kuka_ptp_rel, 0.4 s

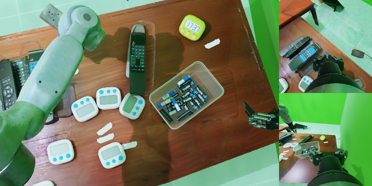R joints -88 70 48 107 11 -24 -28, 423 -325 168, 79 23 -56, 28 -96 -1, 103. L joints 5 -81 35 -36 -119 5 -66, 656 205 63, 24 29 -93, 76 -64 0, 10. Camera 175 22 1219, 26 -3 -97, -10 -99 0

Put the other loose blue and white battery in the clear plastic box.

L: PTP_REL {A1 0.92, A2 2.95, A3 0.68, A4 -9.98, A5 0.39, A6 -0.79, A7 -4.71}
L: GRIP(0.0)
